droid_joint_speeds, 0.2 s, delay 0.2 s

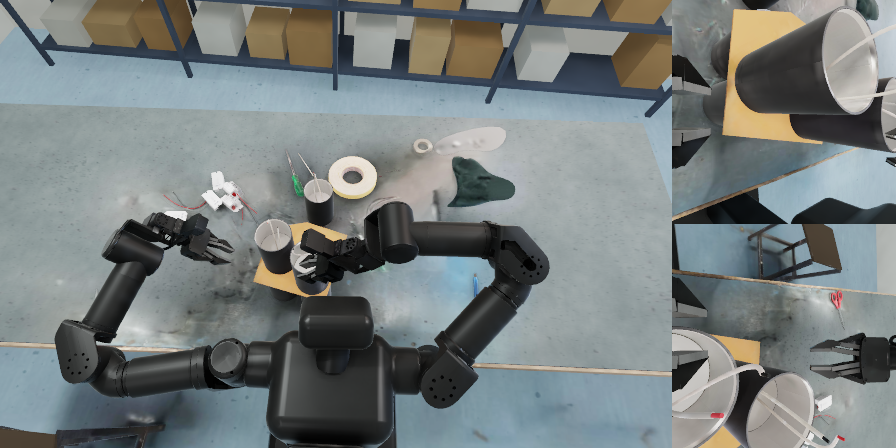R joints -126 -39 85 -130 -133 47 -10, 240 85 343, 5 70 -71, 100 -7 -1, 28. L joints 87 79 101 -119 49 15 -86, 308 323 270, -5 -70 -71, -100 8 0, 28. Camera -139 -14 1281, 49 2 -87, 5 -100 0

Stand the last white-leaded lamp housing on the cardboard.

[-0.12, -0.35, -0.02, 0.11, 0.02, 0.32, 0.11, 0.73, 0.00, 0.00, 0.00, 0.00, 0.00, 0.00, 0.00, 0.73]
